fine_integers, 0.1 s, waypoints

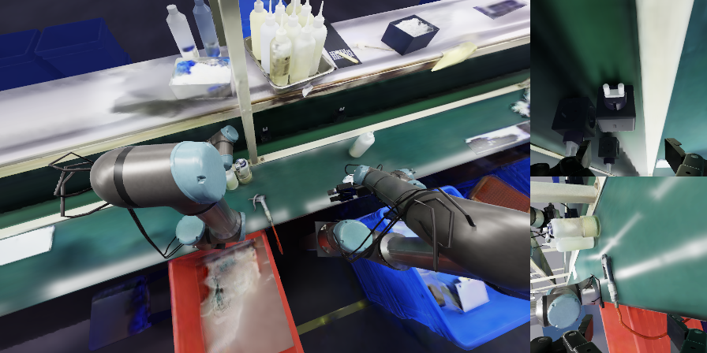R 181 -274 106, -18 90 -39, -9 -41 -91, 80. L 351 425 103, -14 79 -60, -98 -18 -2, 80. Camera -67 4 873, 41 4 -91, 4 -100 -2
18053,-27376,10550,-19817,-306,2402,7993,35136,42478,10319,-18409,15160,9022,7989

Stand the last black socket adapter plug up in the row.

18011,-27339,10522,-19772,-300,2406,8021,35995,42680,9586,-18933,14653,9510,8027
